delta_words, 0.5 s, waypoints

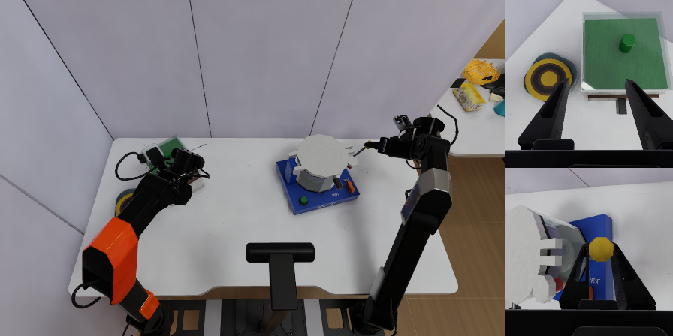R 414 789 588, -57 60 56, 80 56 23, 22. L -251 721 431, -47 61 64, 80 -1 60, 60. Camera 943, 2 85 53, 100 -2 0

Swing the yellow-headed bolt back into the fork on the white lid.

R left 35 up 18 near 9 tipaway 5 tipright 17 close 22 L up 1 tipaway 0 open 1
